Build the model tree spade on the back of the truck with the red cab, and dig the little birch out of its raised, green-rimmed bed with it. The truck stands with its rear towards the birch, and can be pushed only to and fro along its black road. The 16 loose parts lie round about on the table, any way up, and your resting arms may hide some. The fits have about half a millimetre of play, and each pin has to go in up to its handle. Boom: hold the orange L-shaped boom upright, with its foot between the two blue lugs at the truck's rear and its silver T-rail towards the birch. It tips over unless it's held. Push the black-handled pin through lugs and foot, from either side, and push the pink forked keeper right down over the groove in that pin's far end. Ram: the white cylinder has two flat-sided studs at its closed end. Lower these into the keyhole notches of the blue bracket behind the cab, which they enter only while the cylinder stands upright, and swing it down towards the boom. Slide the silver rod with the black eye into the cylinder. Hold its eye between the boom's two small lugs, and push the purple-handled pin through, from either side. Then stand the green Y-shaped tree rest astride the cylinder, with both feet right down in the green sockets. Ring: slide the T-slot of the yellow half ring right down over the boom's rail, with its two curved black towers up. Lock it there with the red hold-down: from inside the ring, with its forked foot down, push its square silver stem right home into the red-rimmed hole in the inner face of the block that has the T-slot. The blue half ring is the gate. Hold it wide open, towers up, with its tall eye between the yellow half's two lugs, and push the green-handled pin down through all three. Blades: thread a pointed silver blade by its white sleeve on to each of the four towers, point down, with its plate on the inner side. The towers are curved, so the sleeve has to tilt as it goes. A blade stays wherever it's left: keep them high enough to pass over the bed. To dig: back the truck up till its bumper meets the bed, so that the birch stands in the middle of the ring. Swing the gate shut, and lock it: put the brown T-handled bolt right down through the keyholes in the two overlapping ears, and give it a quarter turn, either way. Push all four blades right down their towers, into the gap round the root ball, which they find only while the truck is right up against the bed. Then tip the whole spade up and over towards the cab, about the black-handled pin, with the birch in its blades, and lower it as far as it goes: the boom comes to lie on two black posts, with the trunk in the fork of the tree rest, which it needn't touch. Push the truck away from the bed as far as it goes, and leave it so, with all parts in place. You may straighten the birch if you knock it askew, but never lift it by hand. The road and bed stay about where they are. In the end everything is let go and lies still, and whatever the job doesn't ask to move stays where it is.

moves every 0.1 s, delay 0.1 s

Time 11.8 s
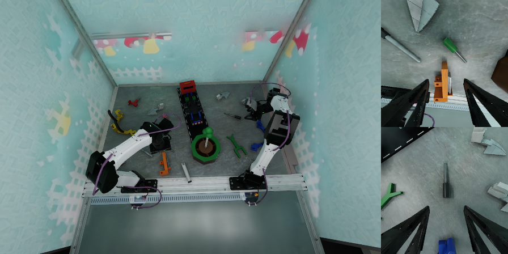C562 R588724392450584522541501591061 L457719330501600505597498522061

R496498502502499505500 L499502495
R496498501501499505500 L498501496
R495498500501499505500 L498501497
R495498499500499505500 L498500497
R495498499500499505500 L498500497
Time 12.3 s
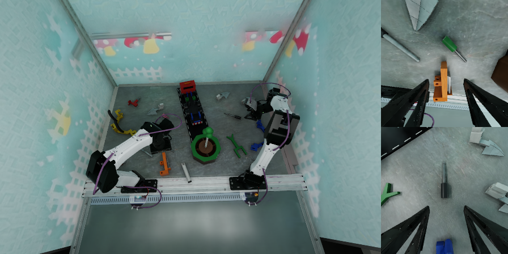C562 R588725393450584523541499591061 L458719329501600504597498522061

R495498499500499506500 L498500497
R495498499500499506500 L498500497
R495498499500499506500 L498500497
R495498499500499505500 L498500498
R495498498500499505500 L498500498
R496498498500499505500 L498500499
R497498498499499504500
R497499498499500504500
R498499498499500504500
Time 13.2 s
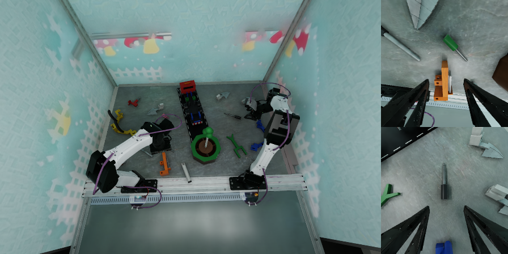C562 R588724393449583523540499591061 L458719329500600503597499522061

R498498498499500504500
R497498498499500504500
R498498498499500503500
R498498498499500503500
R498498498499500503500
R498498498499500503500
R498498498499500503500
R498498498499500503500
R499498498
R499498499
hold
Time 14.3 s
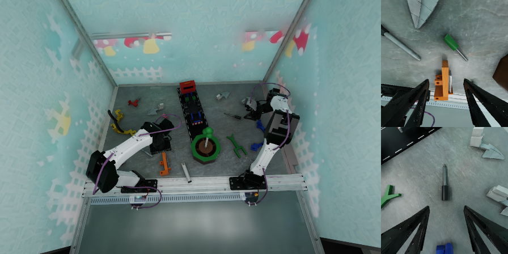C562 R587725393447582523540500591061 L457719328500600502597499522061

R500498501
R501498501
R497508502500500500494 L500510500500500500493
R492517503500500501494 L500520500500500500493
R488526504499501501485 L500529501500500500483
R485531503499501501488 L503529505501500499487
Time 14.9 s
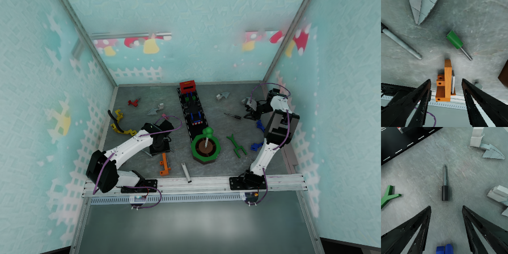C562 R587726393446581523540501591053 L456722326498600500597502522052

R486528504499501501492 L507521509503500497492
R486523505 L508517510504500497500
R488518506 L508514510504500496500
R489515504 L506512508503500497500
R489514503 L506511507503500497500
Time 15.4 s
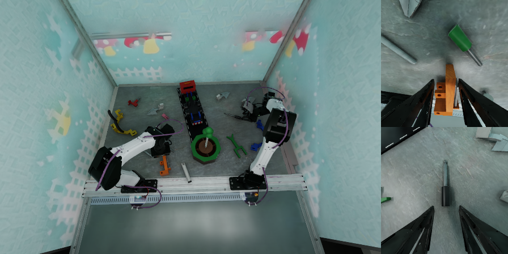C562 R584734394446581523541502591044 L456731326498600499597503522042

R489513503 L505509508503500498500
R488513502 L505509508503500498500
R489512501 L505507507503500498500
R489512500 L504507507503500498500
R489512500 L504508506503500498500
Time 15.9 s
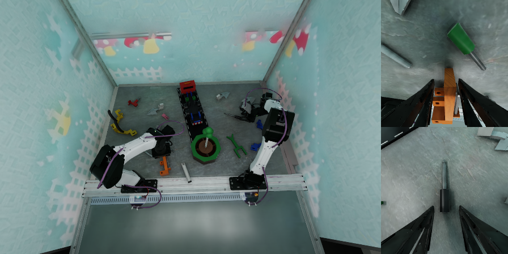C562 R582736395446581523541501591044 L456734326498600499597502522042

R490512500 L504507506502500498500
R491510499 L503505506
R492508499 L504502506
R493507499 L503501506503500498500
R493506498 L503501505
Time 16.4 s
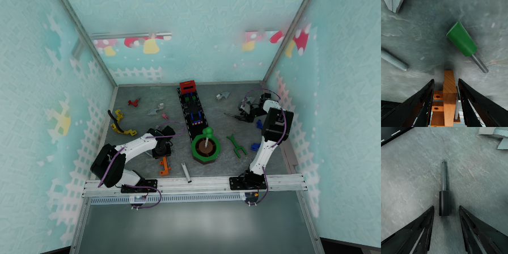C562 R581738396446581524541501591044 L456736327498600499597502522042

R493506498 L503501505
R493506498 L503500505
R493506498 L503499506
R493506498 L503499506
R493506498 L503499506
R493506498 L503499506
R493506498 L503499506
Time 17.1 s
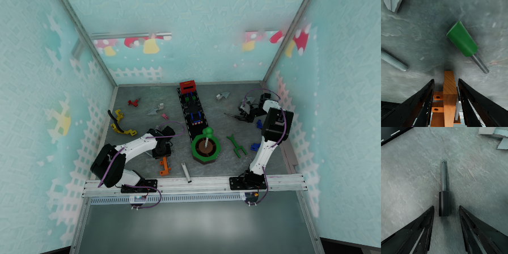C562 R581738396446581524541501591044 L456736326498600499597502522042

R496504499 L503499506
R499502500 L503499505
L502499504
L501499503
L501499502
